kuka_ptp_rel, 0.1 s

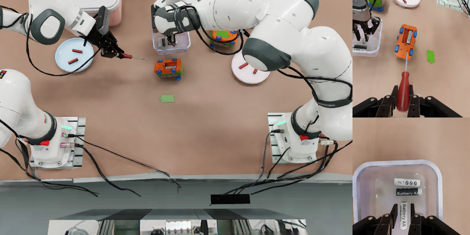R joints 70 45 -24 -95 33 139 -66, 450 12 30, -2 13 -99, 100 6 -1, 26. L joints 78 43 -97 -160 15 156 47, 300 217 163, -16 -58 -80, -97 -5 23, 23. Camera -242 -14 1030, 28 0 -96, -2 -100 -1

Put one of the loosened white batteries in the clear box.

R: PTP_REL {A1 0.23, A2 -0.65, A3 -0.33, A4 -0.17, A5 -0.31, A6 -0.55, A7 0.20}
R: GRIP(27.2)
L: GRIP(0.3)
